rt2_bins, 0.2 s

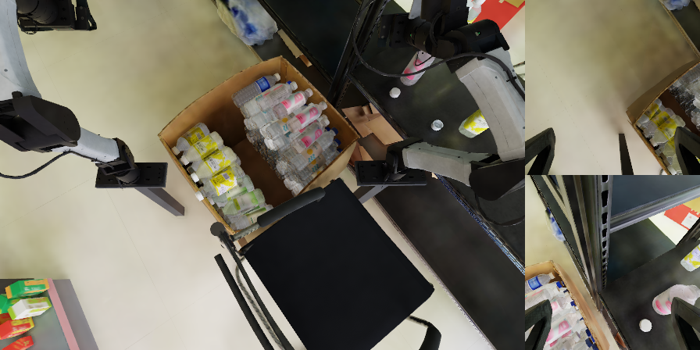R 279 -344 296, 82 -1 -57, 4 -100 8, 98. L 272 451 309, 48 3 -87, 2 -100 -2, 98. Camera -291 2 829, 33 -1 -94, -1 -100 0

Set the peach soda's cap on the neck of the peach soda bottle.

0 134 125 115 104 141 137 0 128 128 128 128 128 128 0
